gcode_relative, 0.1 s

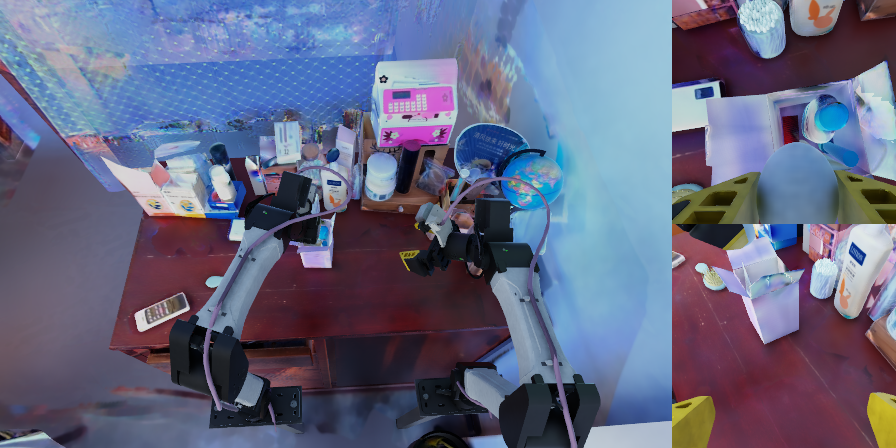R 290 -131 237, 45 73 -52, 85 -53 -1, 80. L 363 114 198, 49 -13 -86, -24 -97 1, 37. Camera -97 50 974, 51 -2 -86, -5 -100 -1

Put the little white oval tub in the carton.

T1 G91 G1 X0.0 Y0.0 Z0.0 A0.0 B0.0 C0.0 S80.1
T2 G91 G1 X2.8 Y-1.9 Z-1.9 A0.0 B-0.2 C0.3 S0.0
